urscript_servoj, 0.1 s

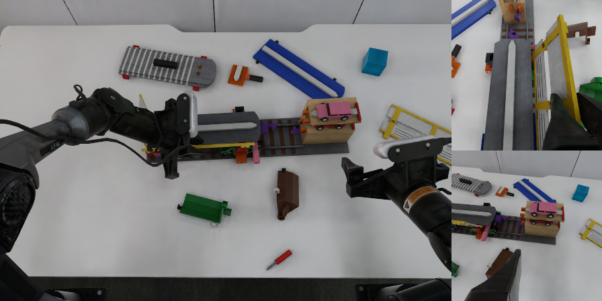R joints 15 45 -21 -18 21 19, 242 -262 234, 75 14 -65, 18 -98 0, 99. L joints -18 108 -60 -57 47 111, 312 63 140, 2 -65 -76, -100 -4 1, 22. Camera 11 5 845, 38 0 -92, -2 -100 -1
servoj([0.2699, 0.7856, -0.3737, -0.3181, 0.3580, 0.3363]) # right
rq_move(0) # right
servoj([-0.3110, 1.8914, -1.0439, -0.9980, 0.8169, 1.9428]) # left
rq_move(200) # left

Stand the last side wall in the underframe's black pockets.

servoj([-0.3167, 1.8758, -1.0428, -0.9896, 0.8138, 1.9339]) # left
rq_move(198) # left
